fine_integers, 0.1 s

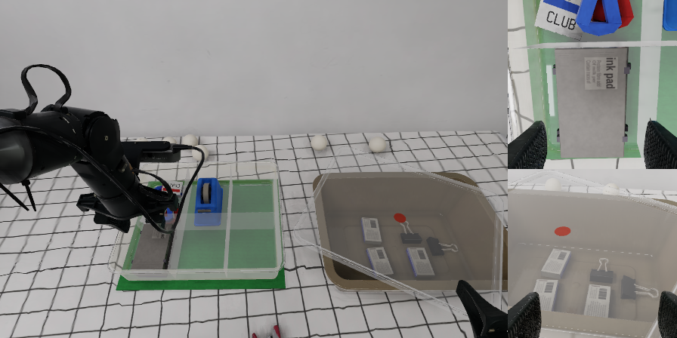R 178 -274 145, 93 10 -35, 12 -99 2, 65. L 312 216 102, 12 -1 -99, -1 -100 0, 53. Camera 13 18 546, 69 2 -73, 0 -100 -3
17760,-27448,14533,-25367,-1686,-17623,6534,31212,21630,10232,31306,-212,1927,5344

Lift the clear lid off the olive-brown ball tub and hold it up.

18015,-27671,15112,-26053,-1615,-16759,5003,31235,18854,11783,30796,-2628,2791,4417
